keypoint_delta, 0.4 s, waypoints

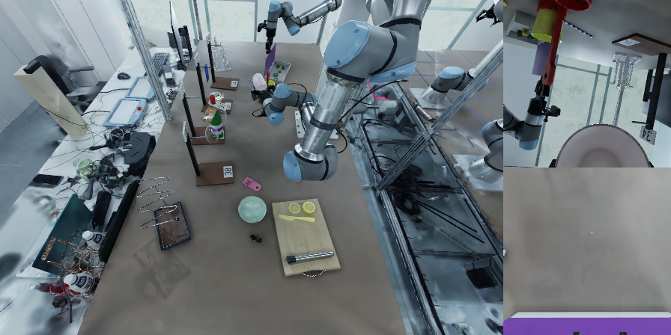R 148 821 1747, -5 100 2, 32 -1 95, 37. L 67 739 1146, -24 2 97, -96 18 -24, 76. Camera 996, 2 80 59, 100 -2 0

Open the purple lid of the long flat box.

R454505516554498519530498449 L501500500536493508459507490
